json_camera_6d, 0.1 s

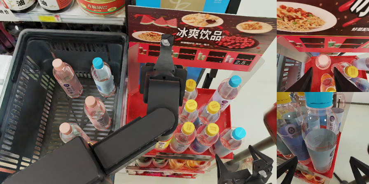R 271 175 752, -24 -70 67, 97 -22 11, 99. L 61 -53 677, 8 -35 93, 100 8 -5, 39. Camera 870, 0 -40 -92
{"right": {"position": [0.271, 0.175, 0.752], "rotation": [-0.075, -0.677, -0.732, 0.969, -0.223, 0.108], "gripper": 0.099}, "left": {"position": [0.061, -0.053, 0.677], "rotation": [0.059, -0.933, -0.355, 0.995, 0.083, -0.053], "gripper": 0.039}}

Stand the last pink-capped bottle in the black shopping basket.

{"right": {"position": [0.271, 0.175, 0.751], "rotation": [-0.075, -0.677, -0.732, 0.969, -0.223, 0.108], "gripper": 0.099}, "left": {"position": [0.063, -0.053, 0.684], "rotation": [0.071, -0.932, -0.357, 0.994, 0.094, -0.048], "gripper": 0.040}}
